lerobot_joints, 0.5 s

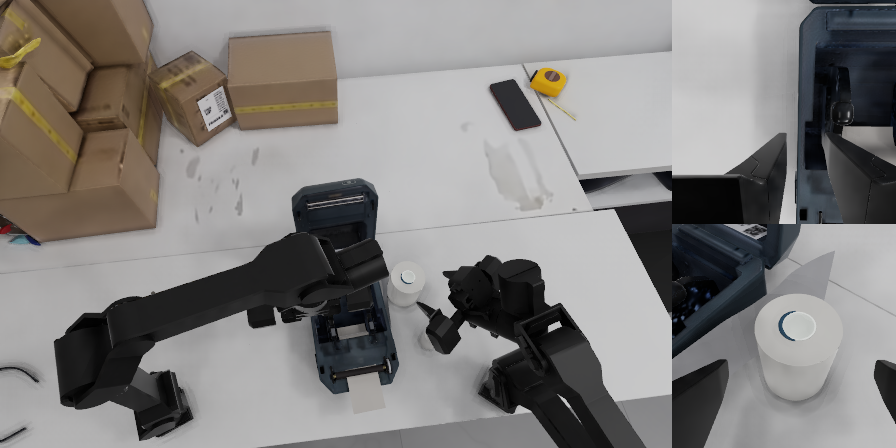R joints -34 19 18 -38 -20 -15, 165 -192 119, 58 55 -60, 69 -73 -1, 77. L joints -5 95 87 -80 -11 -77, 137 38 174, 19 5 -98, 13 -99 -2, 20. Camera -81 3 851, 48 -2 -88, -6 -100 -1
{"right_j1.pos": -33.7, "right_j2.pos": 19.4, "right_j3.pos": 18.1, "right_j4.pos": -38.4, "right_j5.pos": -19.8, "right_j6.pos": -15.2, "right_grip.pos": 89, "left_j1.pos": -5.1, "left_j2.pos": 95.5, "left_j3.pos": 87.2, "left_j4.pos": -80.4, "left_j5.pos": -11.5, "left_j6.pos": -76.6, "left_grip.pos": 23}

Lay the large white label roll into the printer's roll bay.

{"right_j1.pos": -28.2, "right_j2.pos": 26.8, "right_j3.pos": 13.6, "right_j4.pos": -26.6, "right_j5.pos": -15.2, "right_j6.pos": -11.3, "right_grip.pos": 94, "left_j1.pos": -5.1, "left_j2.pos": 95.5, "left_j3.pos": 87.2, "left_j4.pos": -80.4, "left_j5.pos": -11.5, "left_j6.pos": -76.6, "left_grip.pos": 25}
